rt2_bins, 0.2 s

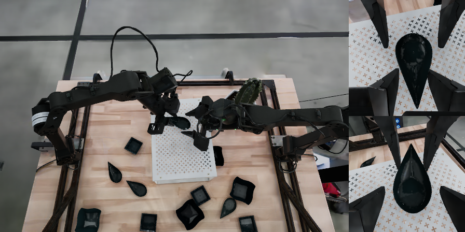R 74 -28 213, 17 82 -55, 97 -24 -5, 68. L 87 21 216, -19 -51 -84, -97 25 7, 33. Camera -191 22 914, 39 -1 -92, -2 -100 0

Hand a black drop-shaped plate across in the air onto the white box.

0 129 131 126 128 128 128 37 128 128 128 128 128 128 255
